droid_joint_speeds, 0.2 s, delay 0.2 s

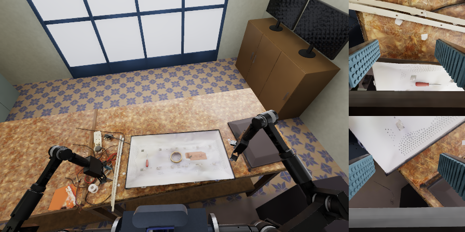R joints 21 29 -85 102 105 -34, 429 -400 220, 5 7 -100, 87 -50 1, 79. L joints -10 3 -107 70 -90 56, 364 370 119, 5 -32 -95, 97 23 -3, 72. Camera -41 -50 1195, 63 0 -78, -3 -100 -2

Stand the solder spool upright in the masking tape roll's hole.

[0.00, 0.00, 0.00, 0.00, 0.00, 0.00, 0.05, -0.03, -0.41, 0.31, 0.05, -0.32, 0.95, 0.13]
